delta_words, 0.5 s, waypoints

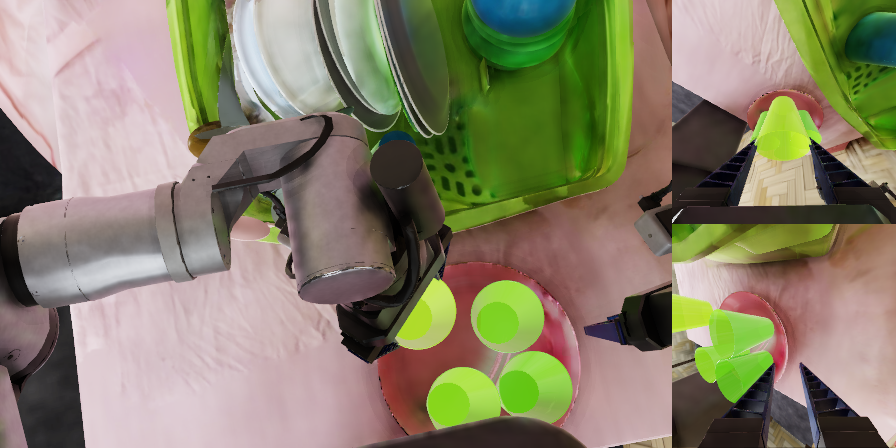R 291 896 57, -49 87 1, 83 47 30, 37. L 77 811 66, 25 96 -15, 55 -1 84, 76. Camera 974, 0 98 18, 100 0 0

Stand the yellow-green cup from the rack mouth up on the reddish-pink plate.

R right 0 tipaway 0 close 1 L right 21 down 14 near 9 tipaway 0 close 40
